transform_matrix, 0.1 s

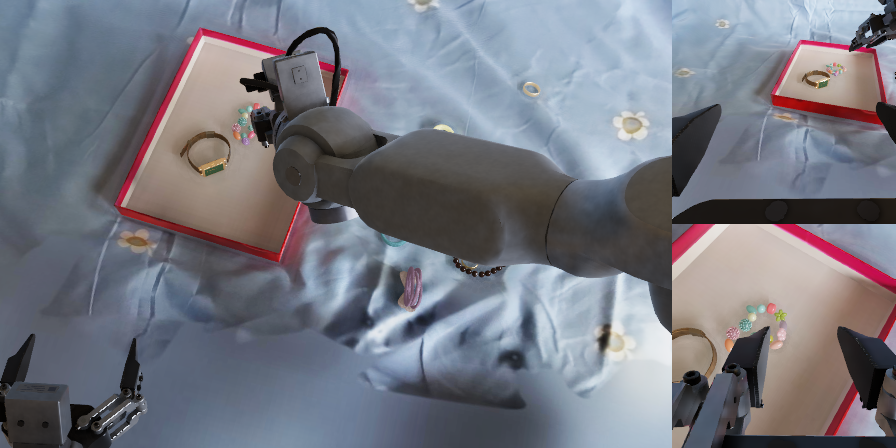R 739 -2 82, 70 11 -71, 17 -99 1, 46. L 418 213 191, 95 -15 -26, -16 -99 -1, 98. Camera 101 6 997, 45 -5 -89, -12 -99 0
right matrix: 0.696 0.168 0.698 0.739 0.126 -0.986 0.111 -0.002 0.707 0.010 -0.708 0.082; gripper: 0.046
left matrix: 0.258 -0.161 0.953 0.418 -0.053 -0.987 -0.152 0.213 0.965 -0.011 -0.263 0.191; gripper: 0.098

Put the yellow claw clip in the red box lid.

right matrix: 0.695 0.177 0.697 0.727 0.126 -0.984 0.124 -0.016 0.708 0.002 -0.706 0.103; gripper: 0.052
